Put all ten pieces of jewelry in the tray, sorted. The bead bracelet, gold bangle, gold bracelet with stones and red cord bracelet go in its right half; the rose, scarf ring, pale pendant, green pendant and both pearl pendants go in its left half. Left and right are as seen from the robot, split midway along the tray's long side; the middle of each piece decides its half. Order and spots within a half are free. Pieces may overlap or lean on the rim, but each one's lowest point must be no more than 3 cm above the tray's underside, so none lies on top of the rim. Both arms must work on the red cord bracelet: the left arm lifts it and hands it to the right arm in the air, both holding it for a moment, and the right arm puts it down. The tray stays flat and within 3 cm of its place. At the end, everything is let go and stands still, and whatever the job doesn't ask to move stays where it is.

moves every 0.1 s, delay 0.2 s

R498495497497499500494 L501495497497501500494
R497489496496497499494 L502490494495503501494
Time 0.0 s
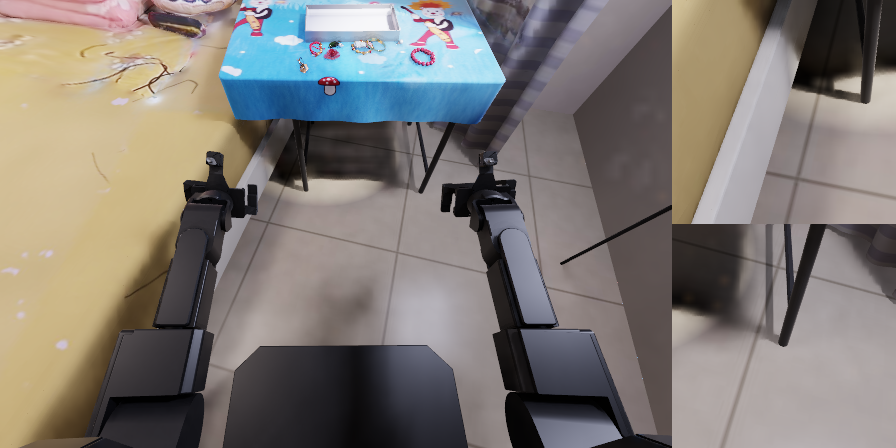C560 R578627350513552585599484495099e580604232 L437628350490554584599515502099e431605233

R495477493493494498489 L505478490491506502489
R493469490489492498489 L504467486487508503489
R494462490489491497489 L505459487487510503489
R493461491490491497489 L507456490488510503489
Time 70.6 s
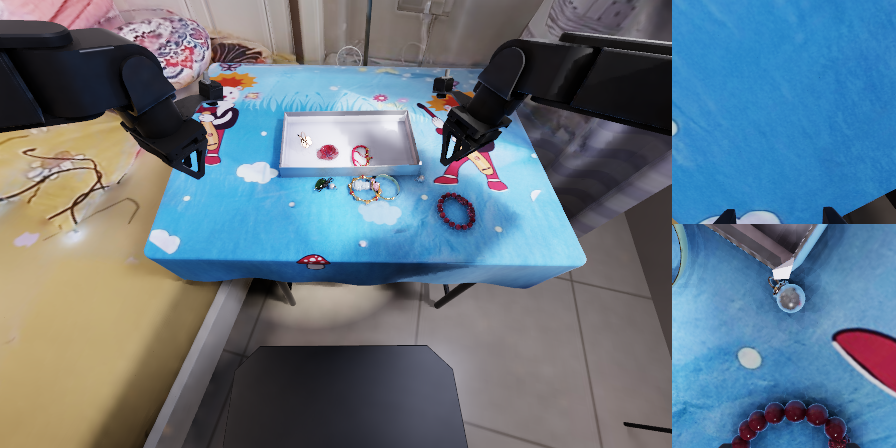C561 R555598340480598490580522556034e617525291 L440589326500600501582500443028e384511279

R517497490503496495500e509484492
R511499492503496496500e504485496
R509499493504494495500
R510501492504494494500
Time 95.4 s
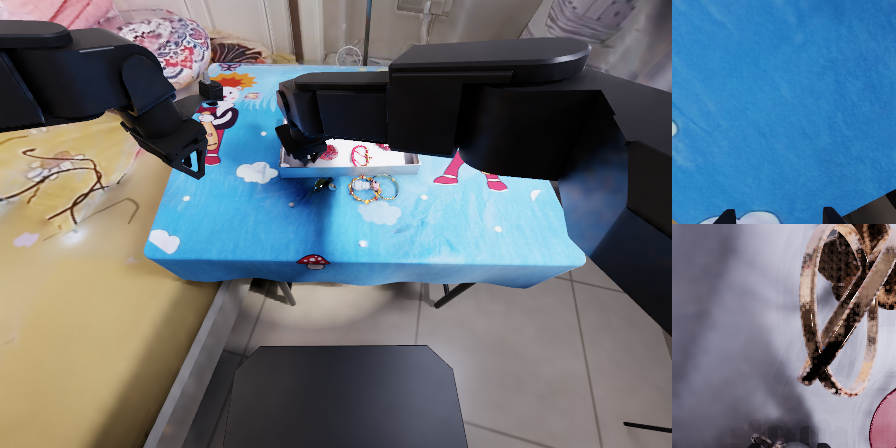C561 R485615356497599513590497544025e546537312 L440589326500600501582500443028e384511279

R498500498
R498499499
R498499499
R498499499
R498499499
R498499499
R498499499
R498499499
R498499499
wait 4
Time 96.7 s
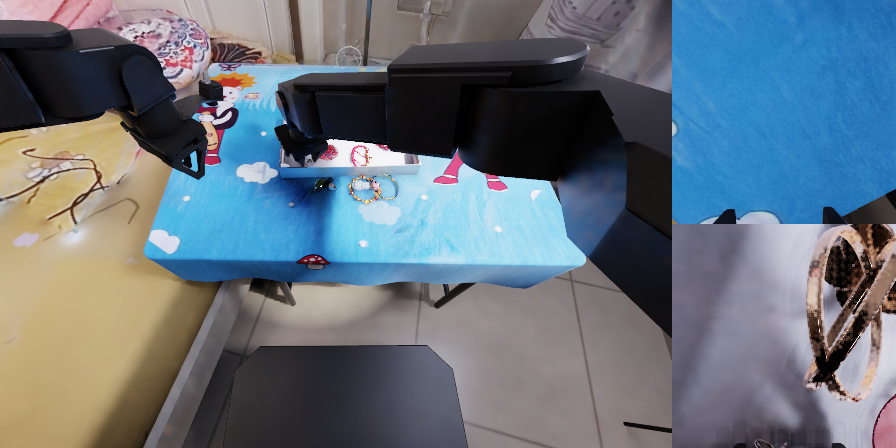C561 R484615356497599513590497544026e545537312 L440589326500600501582500443028e384511279

hold
R500494500
R501489500
R500476501
R499466501
R502459505501500501500
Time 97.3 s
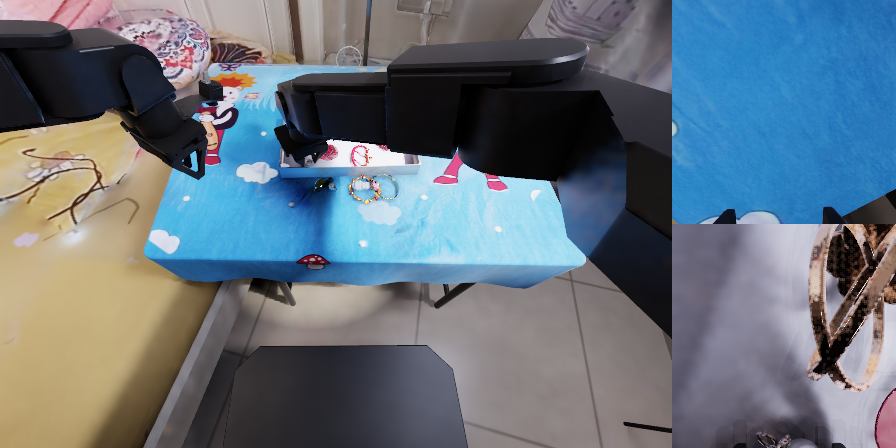C561 R484614354498599511590497543026e546535313 L440589326500600501582500443028e384511279

R507462507501502501500
R515471503500504500500
R518476500499505500500
R523478498499505501500
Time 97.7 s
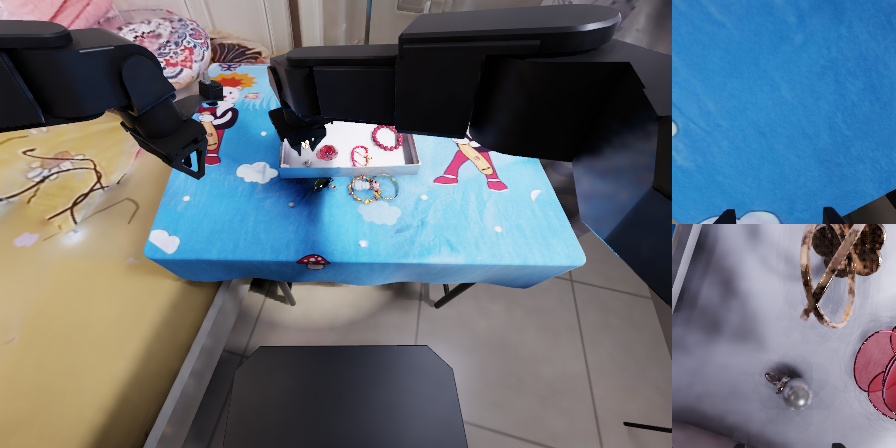C561 R485603354499599511591497541026e549530314 L440589326500600501582500443028e384511279

R528479497499505501500
R534484494498505501500
R537487493498505501500
R524489496
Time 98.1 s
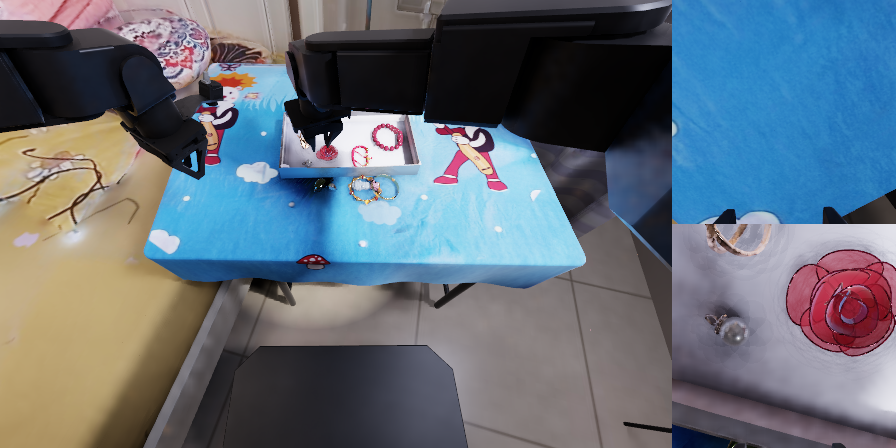C561 R495599351500600508594498534026e558528314 L440589326500600501582500443028e384511279

R524490496500502501500
R528489494500503501500
R536490491499503501500
R543491493499504500500
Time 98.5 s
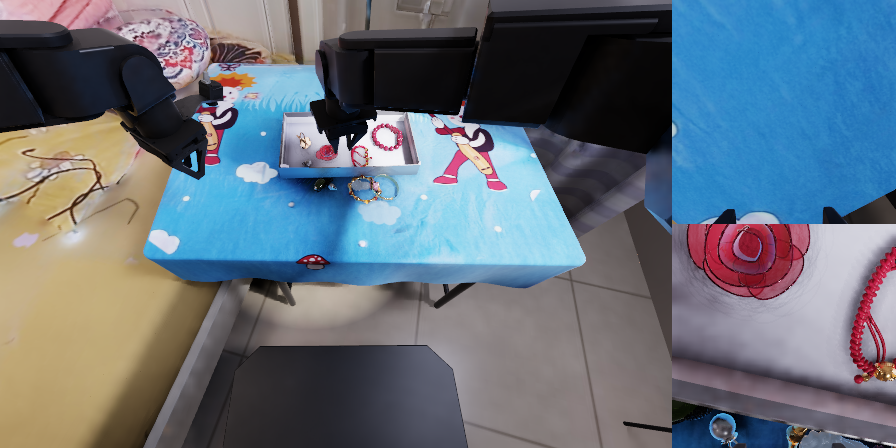C561 R505599348500600505595499530026e569527313 L440589326500600501583500444028e384511279

R540492492499504500500
R532492491499503501500
R529494492499503501500
R526495493499503501500e523490493
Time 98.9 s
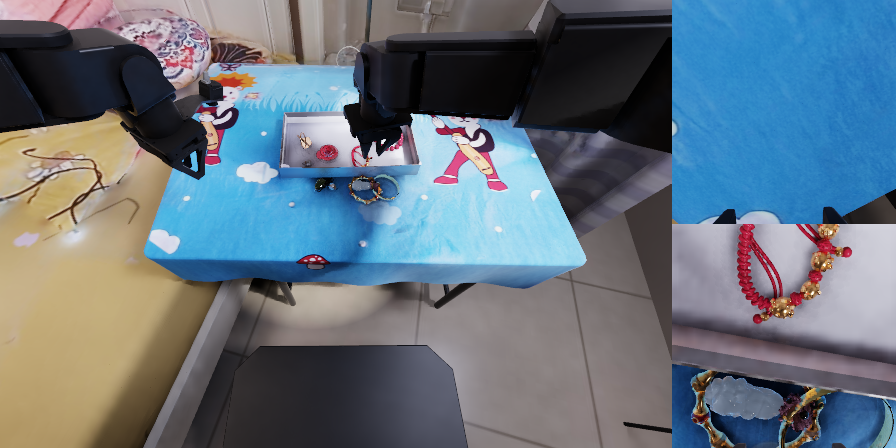C561 R520598345501600503597499524026e581527311 L440589326500600501582500443028e384511279

R523497494499503500500e519491493
R517494499
R514496500501502499500
R513498499500503500500
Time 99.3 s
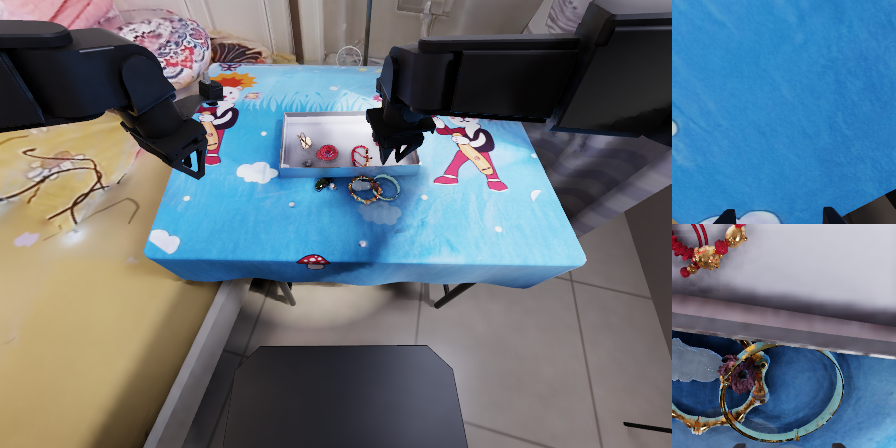C561 R527599342499600500598501520026e588526309 L440589326500600501582500443028e384511279

R514500499
R513501499500503500500
R510500498
R507503497499501500500
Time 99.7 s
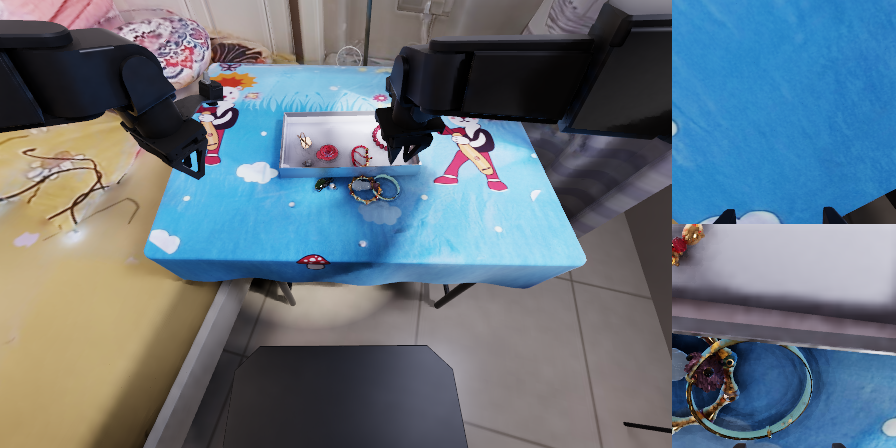C561 R531599342500600501599500516026e591526308 L440589326500600501582500443028e384511279

R507506497498501500500
R507508497498502500500
R507507498
R506504498
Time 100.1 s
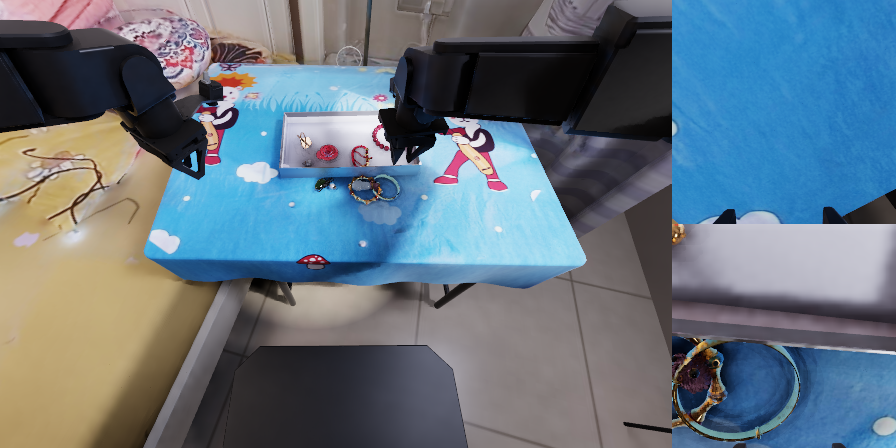C561 R531600342500600501599500516026e592526307 L440589326500600501582500443028e384511279

R507502499
R506501500
R506501499
R506502499
R506501499
R506501499
R506502499
R506502500
R506501499
R506501499
R506502499
R506502499
R506501499
R506502499e502496500
R506501500
R507499502
